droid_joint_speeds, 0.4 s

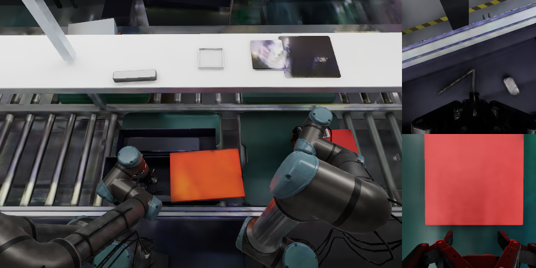R joints 61 -77 124 -137 -90 -122, 469 -413 37, 0 0 -100, -100 -5 0, 86. L joints 59 -97 148 -141 -90 -12, 319 262 27, 0 0 -100, 32 95 0, 4. Camera -6 0 1153, 45 2 -89, 1 -100 -2

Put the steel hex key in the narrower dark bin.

[0.00, 0.00, 0.00, 0.00, 0.00, 0.00, 0.02, 0.00, 0.00, 0.00, 0.00, 0.00, 0.00, 1.00]
